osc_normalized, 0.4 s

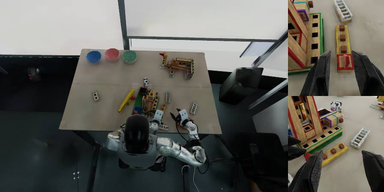R 259 -229 130, 78 54 -31, 57 -82 0, 52. L 254 -131 93, 82 -28 -50, -33 -94 -1, 28. Camera -180 -18 1139, 48 0 -88, 4 -100 2

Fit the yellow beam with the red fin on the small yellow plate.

[0.001, 0.001, 0.002, 0.000, 0.000, 0.000, -0.30, 0.031, -0.012, -0.064, 0.020, 0.009, 0.043, 0.33]
